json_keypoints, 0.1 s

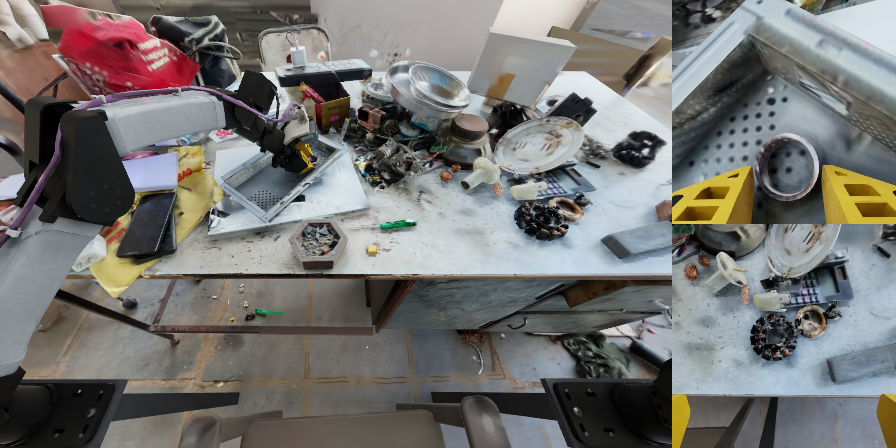R 280 -478 312, 51 0 -86, 1 -100 0, 93. L 520 69 27, 14 -71 -68, -99 -7 -13, 31. Camera 23 -3 440, 58 0 -82, 0 -100 0
{"right": {"points": [219.6, -478.2, 415.2, 279.7, -421.1, 311.6, 281.0, -534.1, 311.7]}, "left": {"points": [502.9, 155.0, 108.9, 494.8, 67.4, 23.3, 545.5, 71.1, 30.1]}}

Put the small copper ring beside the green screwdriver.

{"right": {"points": [219.6, -478.1, 415.3, 279.7, -421.0, 311.7, 281.0, -534.0, 311.8]}, "left": {"points": [502.4, 156.3, 115.8, 509.2, 69.1, 33.1, 528.9, 70.4, 35.7]}}
